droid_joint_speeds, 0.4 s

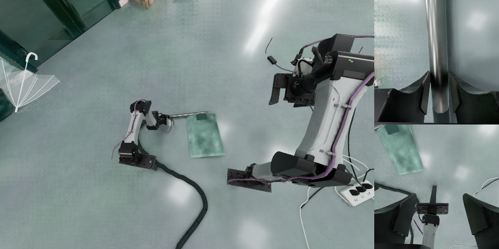R joints -11 86 110 -88 -6 -10, 276 -353 630, 44 2 -90, 0 -100 -2, 87. L joints 8 182 78 61 34 88, 459 308 28, 68 -47 -57, -68 -12 -72, 35. Camera -91 -81 1105, 42 17 -89, 18 -98 -10

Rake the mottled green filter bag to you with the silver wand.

[0.00, 0.00, 0.00, 0.00, 0.00, 0.00, 0.00, -0.04, -0.02, -0.12, 0.04, 0.06, 0.07, 1.00]
